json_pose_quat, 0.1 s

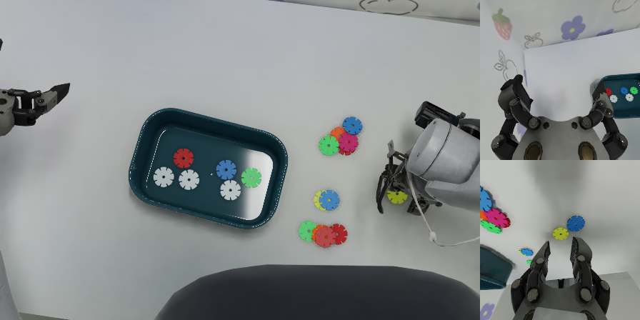R 340 -233 38, 0 1 -100, -43 -91 -1, 40. L 458 347 219, 79 -21 -57, -27 -96 -2, 121. Camera 187 30 1020, 19 1 -98, 5 -100 0
{"right": {"position": [0.340, -0.233, 0.038], "rotation": [0.003, -0.976, 0.218, 0.001], "gripper": 0.040}, "left": {"position": [0.458, 0.347, 0.219], "rotation": [0.054, 0.878, -0.126, 0.458], "gripper": 0.121}}

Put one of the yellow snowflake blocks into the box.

{"right": {"position": [0.340, -0.234, 0.032], "rotation": [0.003, -0.976, 0.218, -0.001]}}
